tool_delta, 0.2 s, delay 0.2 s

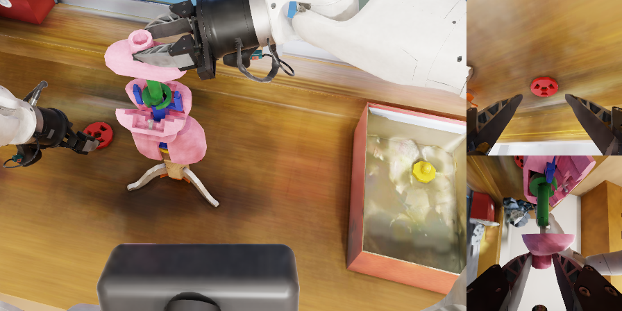R -127 440 424, -96 26 -4, 5 3 -100, 32. L -335 796 504, 27 87 42, -84 0 54, 82. Camera 854, -1 87 49, 100 1 0

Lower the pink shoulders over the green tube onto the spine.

R507500502500500500468 L500500500500500500501
